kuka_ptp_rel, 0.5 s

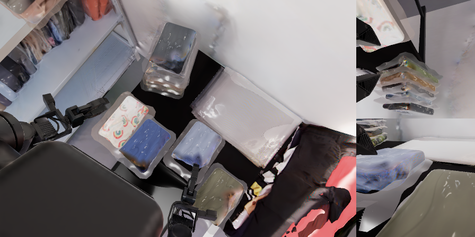R joints 9 -33 72 -76 -135 -34 38, 197 -142 43, 81 32 -49, -46 -17 -87, 76. L joints 54 26 11 -97 105 16 -20, 180 341 145, 82 -24 -52, 50 -15 85, 49. Camera 194 -49 1044, 14 11 -98, 60 -80 0

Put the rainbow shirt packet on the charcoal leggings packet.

R: PTP_REL {A1 2.77, A2 -5.05, A3 0.20, A4 -10.51, A5 2.85, A6 -5.07, A7 -13.90}
R: GRIP(79.8)
L: PTP_REL {A1 0.78, A2 -4.91, A3 -3.89, A4 17.33, A5 -11.66, A6 -0.94, A7 -21.64}
L: GRIP(73.1)
